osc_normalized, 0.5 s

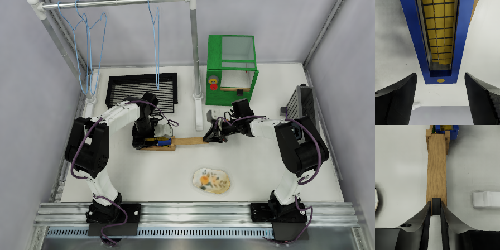R 288 -51 71, -4 93 -37, 100 4 -2, 12. L 292 231 51, -2 2 -100, -100 -7 2, 71. Camera -174 -13 980, 50 4 -87, 0 -100 -4

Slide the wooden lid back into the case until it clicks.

[0.002, -0.001, -0.004, -0.006, -0.003, -0.013, 1.00, 0.003, 0.001, 0.001, -0.003, 0.005, 0.000, -0.51]
